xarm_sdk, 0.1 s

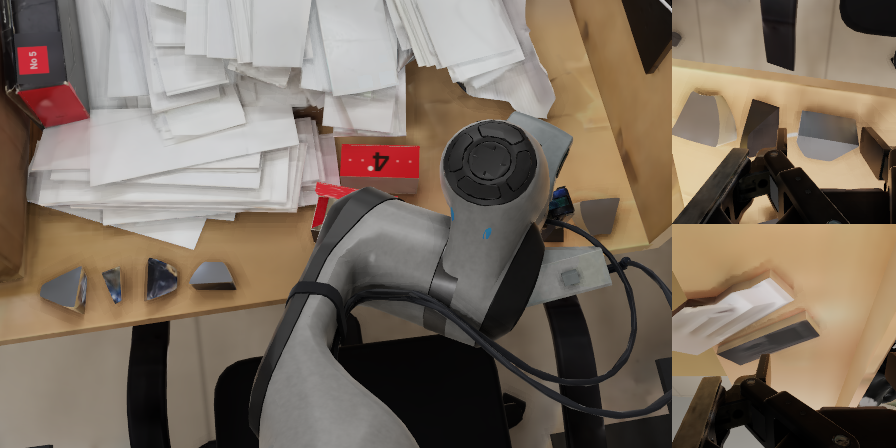R 353 -506 403, 51 -1 -86, -1 100 -2, 87. L 243 -214 24, 11 -24 -96, -9 96 -25, 59. Camera 6 -11 861, 32 0 -95, -13 -99 -5
right.set_servo_cartesian([353.3, -506.5, 403.0, -179.0, 30.5, -178.7])
right.set_gripper_position(844)
left.set_servo_cartesian([243.3, -213.6, 23.7, -165.2, 4.6, -173.5])
left.set_gripper_position(570)

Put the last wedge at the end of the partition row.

right.set_servo_cartesian([353.3, -506.5, 403.1, -179.0, 30.5, -178.7])
right.set_gripper_position(850)
left.set_servo_cartesian([243.2, -212.6, 25.8, -165.3, 4.6, -173.5])
left.set_gripper_position(610)
